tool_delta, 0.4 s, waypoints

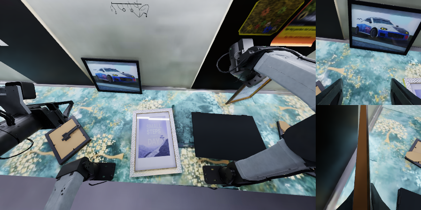R 459 350 330, 84 52 17, 27 -12 -96, 11. L -338 287 160, 0 52 86, 100 -8 5, 60. Camera 553, -1 88 48, 100 1 0

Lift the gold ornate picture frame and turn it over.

R533532445511502512489 L500500500500500500500
